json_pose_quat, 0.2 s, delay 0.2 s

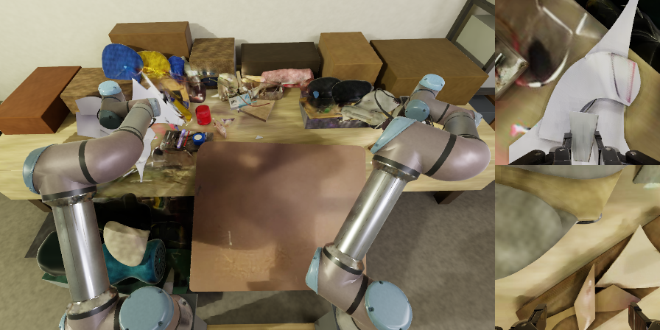R 741 -660 77, 10 0 -99, -1 -100 -1, 88. L 768 601 61, 8 6 -100, -63 78 0, 25. Camera -108 36 922, 63 1 -78, -1 -100 -2
{"right": {"position": [0.741, -0.660, 0.077], "rotation": [0.002, -0.999, 0.003, -0.051], "gripper": 0.088}, "left": {"position": [0.768, 0.601, 0.061], "rotation": [0.047, -0.333, 0.942, 0.017], "gripper": 0.025}}

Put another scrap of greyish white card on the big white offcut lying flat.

{"left": {"position": [0.765, 0.607, 0.055], "rotation": [0.047, -0.339, 0.940, 0.017], "gripper": 0.000}}
